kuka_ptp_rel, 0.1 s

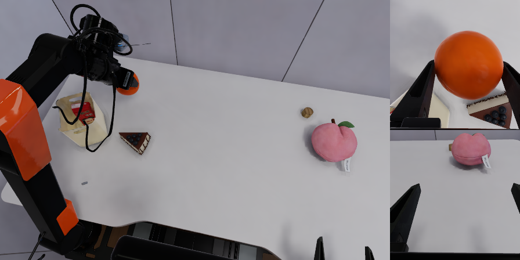R joints 0 1 0 2 1 1, 123 -328 115, 100 1 -2, 1 -100 0, 94. L joints -7 115 -110 55 2 3, 429 285 147, 48 -4 -88, -15 -99 -4, 69. Camera 60 -8 668, 44 10 -89, 22 -98 0

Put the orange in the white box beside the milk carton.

L: PTP_REL {A1 0.79, A2 -1.52, A3 0.61, A4 1.30, A5 0.57, A6 0.45}
L: GRIP(28.1)
